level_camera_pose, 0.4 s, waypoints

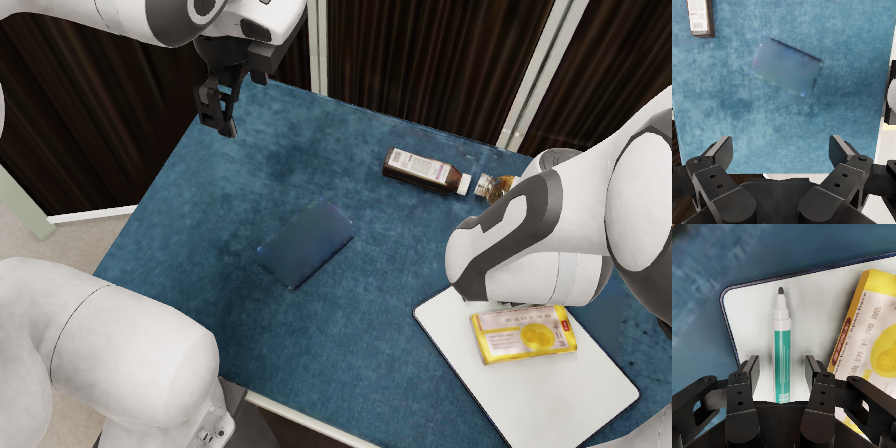R 267 846 365, 0 100 -1, 36 -1 -93, 42. L -118 544 483, 1 100 3, -37 4 -93, 85. Camera 874, 0 87 49, 100 0 0
R567711341500600499536499407042 L471636371501600503463504407085

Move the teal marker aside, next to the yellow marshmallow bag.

R567712341500600500537500407002
